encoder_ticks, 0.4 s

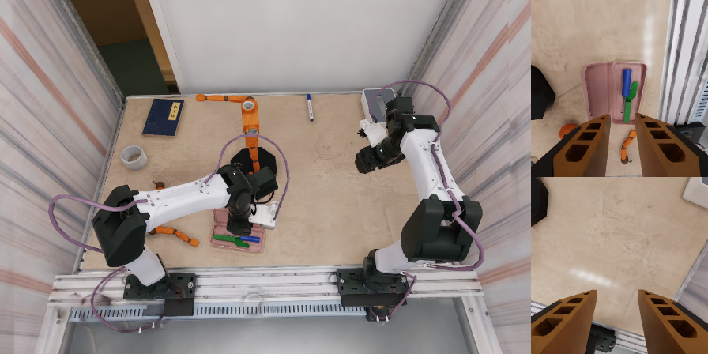R joints -5 84 75 -67 -7 -24, 300 -313 181, 24 9 -97, 34 -94 0, 50. L joints -58 93 69 -65 1 37, 149 61 106, -1 -3 -100, -100 9 1, 29. Camera -171 4 939, 50 -1 -87, -2 -100 0
1989,2998,2899,1281,1971,1770,50,1386,3107,2835,1310,2056,2468,29

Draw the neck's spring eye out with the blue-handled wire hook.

1989,2998,2899,1281,1971,1770,49,1344,3151,2835,1352,2046,2468,28
